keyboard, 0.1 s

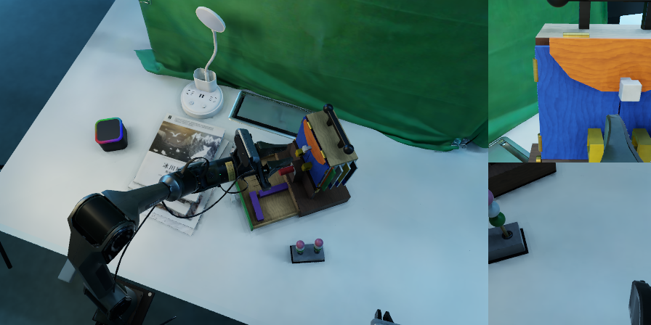R 292 858 34, 21 60 77, 97 0 -26, 12. L 96 805 393, 94 9 32, 32 0 -95, 29. Camera 1020, 0 91 42, 100 0 0

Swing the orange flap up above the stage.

R> x1 L> x1
